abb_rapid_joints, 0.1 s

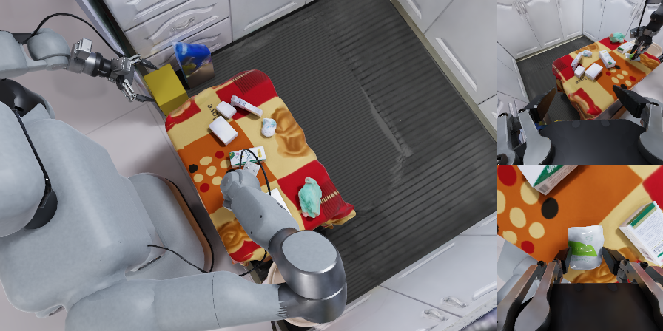R joints 35 69 -114 110 135 -20 33, 314 -87 560, 0 0 -100, 64 -77 0, 56. L joints 149 -46 -78 -126 -42 0 30, 252 330 728, 65 -43 -62, -55 -83 0, 100. Camera 269 -211 1700, 10 18 -98, 87 -50 0
T_ROB_R: MoveAbsJ [35.2,69.4,-114.0,109.9,135.3,-20.4,33.0], vmax, fine, tool0;
T_ROB_R: g_MoveTo 56.0;
T_ROB_L: MoveAbsJ [149.0,-45.8,-78.1,-125.9,-42.2,0.0,30.5], vmax, fine, tool0;
T_ROB_L: g_MoveTo 100.4;

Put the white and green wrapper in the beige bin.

T_ROB_R: MoveAbsJ [39.1,68.2,-113.2,113.0,137.1,-21.7,33.9], vmax, fine, tool0;
T_ROB_R: g_MoveTo 47.3;
